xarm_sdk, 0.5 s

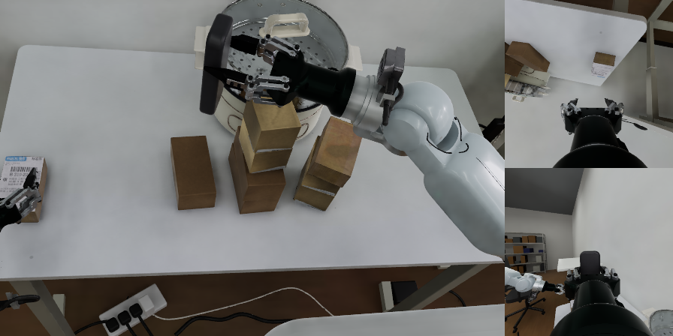R 496 121 437, 34 94 1, 94 -34 0, 62. L 467 451 174, 94 -5 -34, -3 98 -20, 83. Camera 8 202 915, 52 -19 -83, -11 -98 16
right.set_servo_cartesian([496.1, 121.1, 436.9, 4.9, -89.7, -115.0])
right.set_gripper_position(631)
left.set_servo_cartesian([466.6, 450.7, 173.9, -149.5, 66.5, -150.0])
left.set_gripper_position(844)

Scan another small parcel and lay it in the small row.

right.set_servo_cartesian([496.1, 120.9, 436.7, 6.2, -89.7, -116.3])
right.set_gripper_position(221)
left.set_servo_cartesian([431.5, 375.8, 92.5, -123.1, 39.9, -125.8])
left.set_gripper_position(847)
